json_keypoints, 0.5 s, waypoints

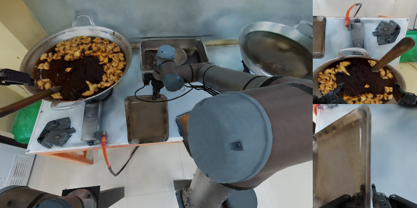R 506 -70 146, -10 15 -98, 99 -1 -11, 13. L 370 365 503, 46 0 -89, 0 100 0, 88. Camera 80 -6 856, 47 -9 -88, -10 -99 5
{"right": {"points": [518.5, -87.7, 264.4, 489.6, -70.1, 148.1, 522.5, -70.3, 144.6]}, "left": {"points": [315.2, 364.5, 609.6, 370.2, 418.4, 503.0, 369.8, 310.9, 502.6]}}

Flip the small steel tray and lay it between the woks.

{"right": {"points": [581.7, -88.1, 173.4, 559.1, -70.4, 56.5, 579.0, -70.5, 54.4]}}
